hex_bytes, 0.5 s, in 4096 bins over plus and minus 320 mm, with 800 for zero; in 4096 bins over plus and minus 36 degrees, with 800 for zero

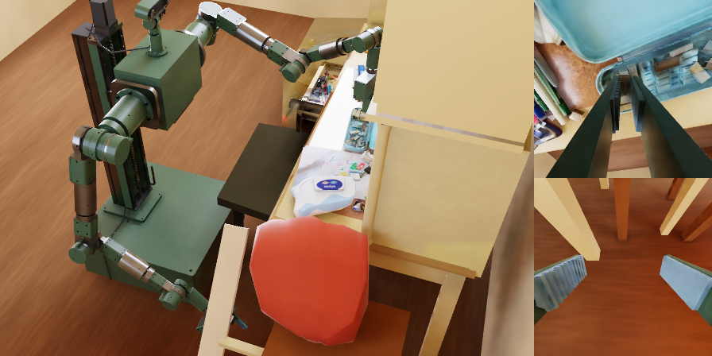R -100 1864 1163, 67 70 -25, -34 -1 -94, 86. L 344 1256 1678, 1 100 0, -58 1 -82, 11. Base. Camera 1308, 0 69 73, 100 0 0

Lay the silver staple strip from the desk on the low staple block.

7FF8008028008008000037FF80B81A7F580B81BF27800800800
